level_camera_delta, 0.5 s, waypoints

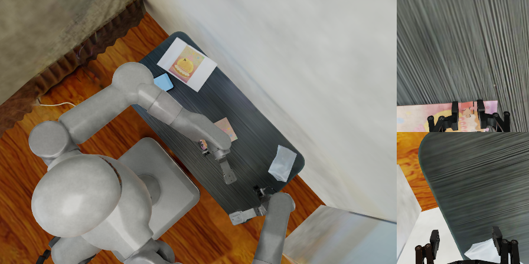R 236 1226 -97, 0 100 0, -47 0 88, 70. L 61 1316 95, 0 100 0, -88 0 -47, 25. Camera 1330, 0 99 13, 100 0 0

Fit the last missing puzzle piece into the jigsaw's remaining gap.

R500500500500500500501 L496499499500500500493
